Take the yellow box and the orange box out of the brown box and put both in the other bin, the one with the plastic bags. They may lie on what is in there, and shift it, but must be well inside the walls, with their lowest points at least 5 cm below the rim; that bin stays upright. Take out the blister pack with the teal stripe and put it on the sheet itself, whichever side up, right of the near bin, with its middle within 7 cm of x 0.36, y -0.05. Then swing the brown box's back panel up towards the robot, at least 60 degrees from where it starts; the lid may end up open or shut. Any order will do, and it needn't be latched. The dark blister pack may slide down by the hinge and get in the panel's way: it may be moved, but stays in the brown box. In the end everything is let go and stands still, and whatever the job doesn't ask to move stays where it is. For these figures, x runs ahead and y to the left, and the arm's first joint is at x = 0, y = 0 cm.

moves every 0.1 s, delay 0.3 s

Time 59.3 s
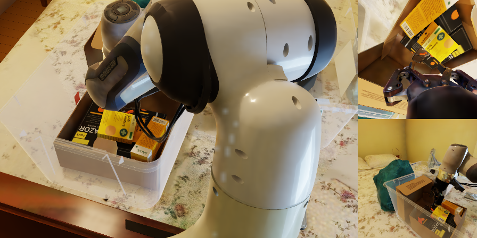C548 R464695442489596528415505448085e518569341

R499496480497472497500
R499497480496472497500
R499498481497472497500
R498499481497473497500
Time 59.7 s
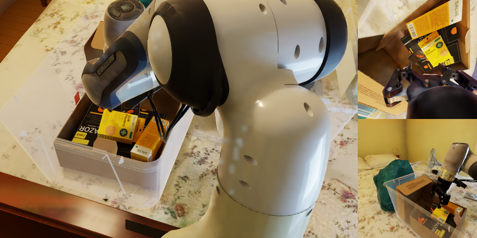C548 R463694437486596523432507427087e520567339

R498499482497474497500
R498498484497477498500
R497497487497480498500
R497496489498482499500
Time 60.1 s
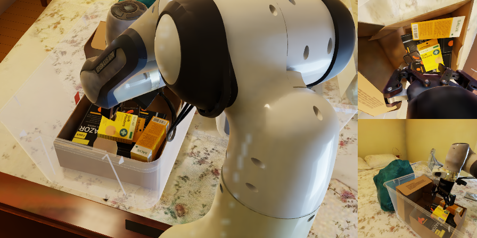C548 R463695431484597517454508412087e522567338

R497496490498483499500
R497497490498484499500
R498496492497486500500
R498495495498490500500
